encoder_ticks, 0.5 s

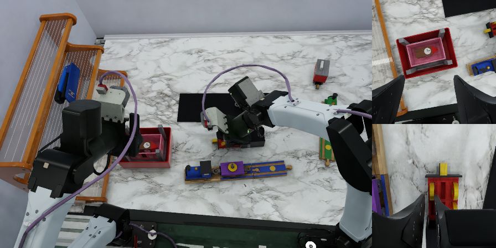R joints 39 108 71 -29 -29 -52, 278 3 34, -6 61 -79, 99 12 1, 15. L joints -13 41 56 -55 -1 -2, 201 259 221, 76 -15 -64, -18 -98 1, 70. Camera -128 5 865, 49 14 -86, 8 -99 -12
2491,3278,2853,1720,1714,1455,15,1895,2509,2690,1419,2033,2030,70

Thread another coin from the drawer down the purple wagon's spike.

2489,3281,2875,1699,1712,1451,14,1895,2509,2690,1419,2033,2030,70
